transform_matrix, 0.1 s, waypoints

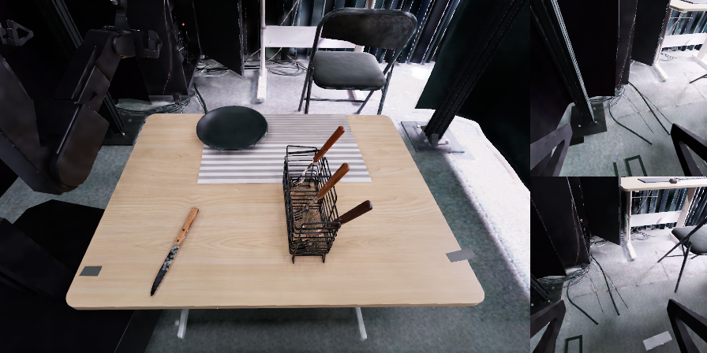R 561 -213 198, 94 3 -33, 3 -100 -2, 99. L 554 223 186, 94 -1 -35, -1 -100 2, 99. Base. Camera -186 -726 534, 66 12 -74, 20 -98 2
right matrix: 0.328 0.031 0.944 0.561 -0.007 -0.999 0.035 -0.213 0.945 -0.018 -0.328 0.198; gripper: 0.099
left matrix: 0.349 -0.007 0.937 0.554 0.019 -1.000 -0.015 0.223 0.937 0.023 -0.349 0.186; gripper: 0.099
base: 0.000 0.000 0.000

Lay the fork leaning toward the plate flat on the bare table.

right matrix: 0.328 0.031 0.944 0.561 -0.006 -0.999 0.035 -0.213 0.945 -0.017 -0.328 0.198
base: 0.019 -0.005 0.028
